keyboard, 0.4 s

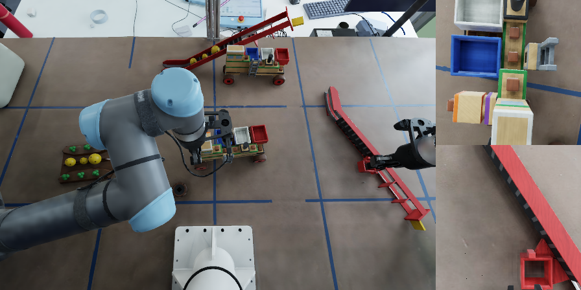R 553 615 134, -1 100 1, 100 1 -5, 25. L -61 551 171, 0 100 0, 14 0 -99, 32. Camera 699, 1 95 32, 100 -1 0

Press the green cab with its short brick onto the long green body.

R> x1 L> a1 f5 x31
